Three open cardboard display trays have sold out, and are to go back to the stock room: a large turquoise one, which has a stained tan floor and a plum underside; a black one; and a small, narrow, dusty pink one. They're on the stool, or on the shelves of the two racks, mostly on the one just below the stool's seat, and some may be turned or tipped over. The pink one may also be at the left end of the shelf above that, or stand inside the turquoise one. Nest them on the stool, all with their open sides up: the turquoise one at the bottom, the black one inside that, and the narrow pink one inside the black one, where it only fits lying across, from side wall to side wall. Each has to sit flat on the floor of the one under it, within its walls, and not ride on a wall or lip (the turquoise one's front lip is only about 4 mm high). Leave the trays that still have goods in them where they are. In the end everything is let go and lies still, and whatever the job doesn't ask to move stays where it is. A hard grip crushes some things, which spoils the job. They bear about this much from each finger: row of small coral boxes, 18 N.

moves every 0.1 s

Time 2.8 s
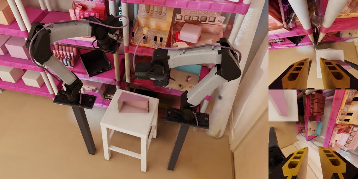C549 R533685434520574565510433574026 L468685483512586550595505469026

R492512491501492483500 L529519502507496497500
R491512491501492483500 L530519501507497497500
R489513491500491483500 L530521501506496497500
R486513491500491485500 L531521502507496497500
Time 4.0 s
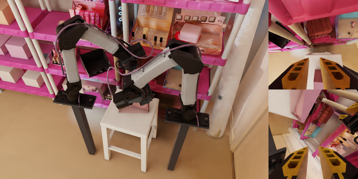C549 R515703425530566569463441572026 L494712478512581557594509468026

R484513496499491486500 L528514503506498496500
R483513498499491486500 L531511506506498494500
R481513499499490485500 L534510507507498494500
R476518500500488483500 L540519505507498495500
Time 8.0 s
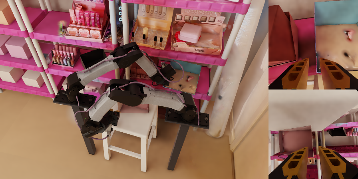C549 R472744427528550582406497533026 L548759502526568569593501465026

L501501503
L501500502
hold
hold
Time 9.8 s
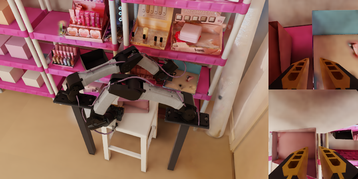C549 R479749437533549581407503536026 L555762516528565571594498465026

R496492509500499504500 L499505504498501503500
R496492510500499504500 L500505505
R497493511500500504500 L499506506499500503500
R497493509501500504500 L497506504499500503500
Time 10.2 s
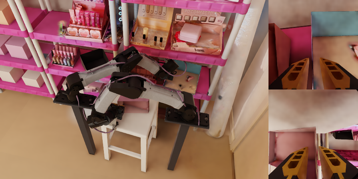C549 R479749439533550580407503536026 L556763518529565571593498464026

R496492506501499504500 L496505502499500503500
R496492504501499504500 L495505499498500503500
R496492503500499503500 L496504498499500503500
R496492502500500503500 L497503499
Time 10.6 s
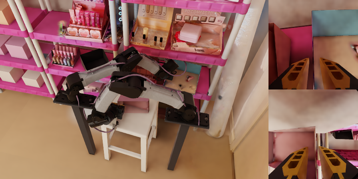C549 R479749440532550581406503535026 L556763518528565570593499464026

R496492502500500503500 L497503499
R496493502500500503500 L498502499
R495493501 L498502499
R495493500
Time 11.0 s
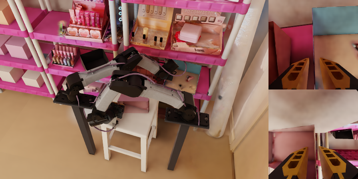C549 R479748441531550581407501535026 L555764518527566570593500464026

R496495500
R498498500
hold
hold
hold
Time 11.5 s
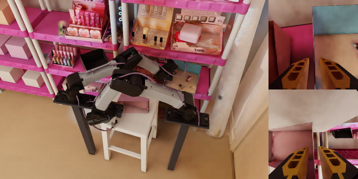C549 R478747441531551581406500535026 L555764518527566570593500464026

R501501500500500500479 L500499500500500500474
R501501499500500500479 L500499500500500500474
R501501499500500500491 L500499501500500500490
R501501499
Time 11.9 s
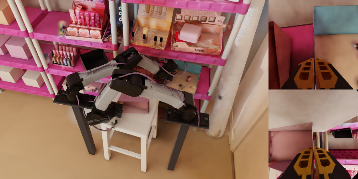C549 R478747441530550581406500535002 L555764518527566570593500464002

hold
hold
R501501499500500500496
hold
hold
R500501500500500500509
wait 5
R504495497
R508489494
R511477488499503505500
R510465481497506509500
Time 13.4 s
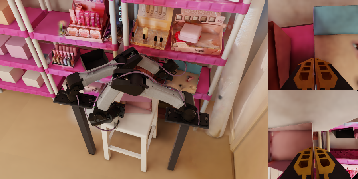C549 R482745439531551580407499537002 L555764518527566570593500464002

R505461479497507512500
R503457478496509514500
R506459479494511513500
R510466482494511510500
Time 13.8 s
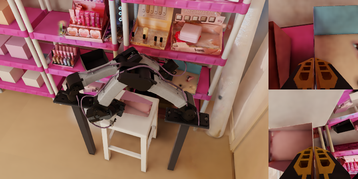C549 R480733433527559576411484544002 L555764518527566570593500464002

R508464483493512511500 L500495496501501500499
R506462482492513512500 L500490492
R506469485493510509500 L500489492
R505470485494509509500 L498483479505503500499
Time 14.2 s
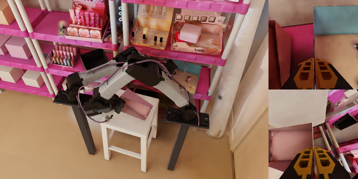C549 R480723429525567570420474554002 L554764517527566570593500464002

R503472486494509509500 L497478468508504499499
R503470486493510510500 L498472457511506499499
R502476489494508507500 L506473467510506499499
R499468487493509511500 L505464462512508498499
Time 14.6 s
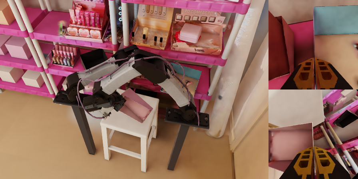C549 R480716426524573564427470561002 L552762506530563571591503459002

R498462484492511515500 L499456459513509498499
R498454482491513519500 L491443452514512498499
R496448480490514521500 L496434449514515497499
R496449480489514522500 L500429453512518495499
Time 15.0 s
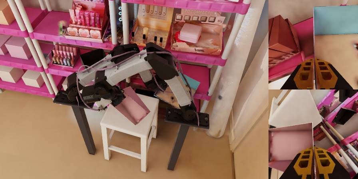C549 R479703422515581556441461571002 L543755490534561571583516447002

R498452480489514521500 L503426461509520492499
R500454480488515520500 L498436470505523492499
R499454479488515521500 L496448476501524491499
R498460482489513519500 L493461483498526490499
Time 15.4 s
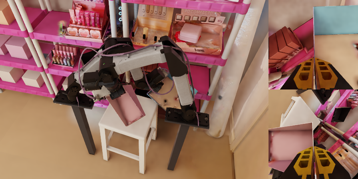C549 R478690417504588547460458582002 L535744479546562563568521430002

R499466484491510516500 L489469489496526490499
R499478488493507510500 L487472495495526490499
R498488492495504506500 L488471496494527490499
R496493494496502504500 L491469494494528489499
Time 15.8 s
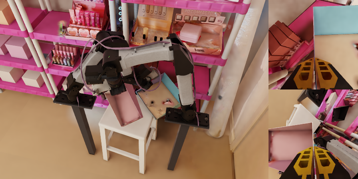C549 R479684415500590543469459586002 L522746479554571546550517415002

R496494495497501504500 L491469492495530489499
R495494496498501504500 L488472489495531489499
R495493496498501504500 L485477487495531489499
R495493496498501504500 L483481482495532489499
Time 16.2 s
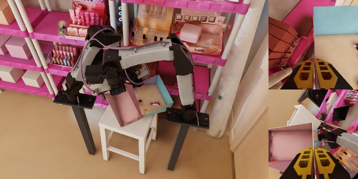C549 R479684414499591542470460587002 L511746479561575525529509405002

R496494497498500503500 L485483479496530488499
R498497498 L494481479498526488499
L499479478499523487499
L503478479499521487499
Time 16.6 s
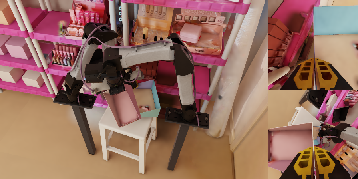C549 R478683413498591541471460587002 L503747475566575508509503400002

L501479481499518488499
L501481483499515489499
L501482484498513490499
L504482487498510491499
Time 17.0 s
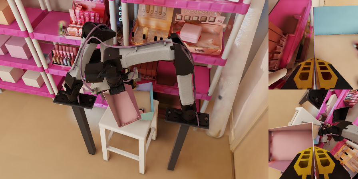C549 R478683413498591541471460587002 L501747471568573499497501400002

L504482488498509492499
L503483487498509492499
L501483487498509492499
L500484486497509493499
